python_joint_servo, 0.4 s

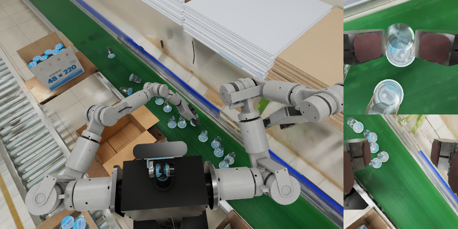R joints -145 -102 99 104 10 147 -158, 260 -511 439, 30 -1 -95, -3 -100 0, 101. L joints -15 113 57 -38 6 -47 -136, 562 -230 70, 13 -48 -87, -96 -27 0, 8. Camera -196 -26 1313, 54 -2 -84, -7 -100 -2
right.servo_j([-2.523, -1.777, 1.727, 1.824, 0.177, 2.572, -2.755])
right.gripper.move(0.101)
left.servo_j([-0.259, 1.977, 0.988, -0.659, 0.102, -0.823, -2.380])
left.gripper.move(0.008)

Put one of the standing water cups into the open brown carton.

left.servo_j([-0.500, 1.738, 0.770, -0.767, 0.170, -1.037, -2.247])
left.gripper.move(0.001)
